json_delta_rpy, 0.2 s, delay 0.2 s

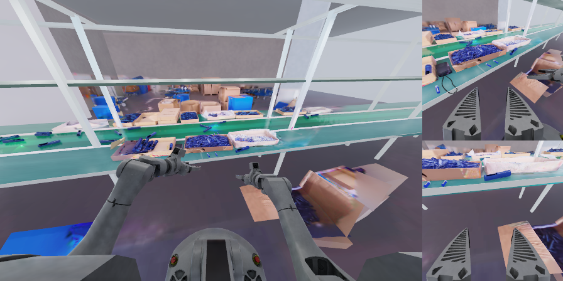R 502 -222 -54, 75 3 -66, 2 -100 -2, 119. L 454 134 89, 70 -38 -60, -47 -88 0, 79. Base. Camera -120 26 597, 87 0 -50, 0 -100 0

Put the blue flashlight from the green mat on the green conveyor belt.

{"left": {"grip": 0.67}, "base": {"forward": 9.4, "left": 0.3, "turn_left": -1.1}}
